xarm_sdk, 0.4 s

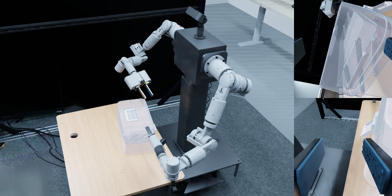R 299 -70 171, -23 87 -44, 97 23 -4, 43. L 419 289 164, -2 -100 -3, -30 4 -95, 93. Camera 869 1474 1279, -28 -78 -56, -94 34 0
right.set_servo_cartesian([299.4, -69.6, 170.6, -174.2, -63.6, 98.4])
right.set_gripper_position(393)
left.set_servo_cartesian([419.2, 289.1, 164.0, -92.0, -17.5, 179.4])
left.set_gripper_position(845)

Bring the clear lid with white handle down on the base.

right.set_servo_cartesian([297.6, -74.6, 174.5, -172.6, -63.7, 97.3])
right.set_gripper_position(472)
left.set_servo_cartesian([419.7, 306.4, 177.8, -92.3, -17.5, 179.9])
